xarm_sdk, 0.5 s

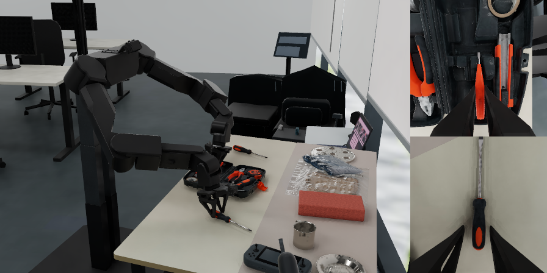R 552 -272 20, 24 -9 -97, -35 -94 0, 46. L 429 70 35, -3 -26 -97, -99 13 0, 15. Camera 998 -1598 813, -33 88 -34, 94 35 0
right.set_servo_cartesian([552.4, -271.6, 20.0, 179.9, -15.0, -20.3])
right.set_gripper_position(389)
left.set_servo_cartesian([428.5, 70.2, 35.1, -179.9, -15.2, -97.7])
left.set_gripper_position(128)

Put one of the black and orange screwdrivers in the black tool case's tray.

right.set_servo_cartesian([551.7, -273.4, 17.6, 179.6, -14.6, -20.5])
left.set_servo_cartesian([426.0, 70.8, 31.7, -180.5, -15.3, -97.5])
left.set_gripper_position(0)
